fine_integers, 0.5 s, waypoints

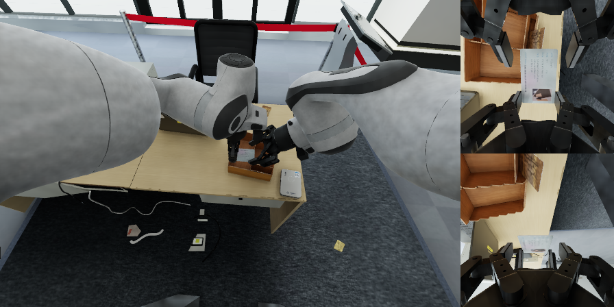R 547 -46 221, -1 72 -69, -100 0 1, 70. L 548 18 215, 0 0 -100, -100 0 0, 50. Camera 188 1 744, 55 4 -83, 8 -100 0
54711,-4642,22137,-17479,17510,7519,6979,54787,1803,21512,-22152,22195,9,4984

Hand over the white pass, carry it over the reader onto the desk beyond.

54915,-4300,20937,-17643,17602,7324,7000,54822,1786,21488,-22299,22155,39,2580
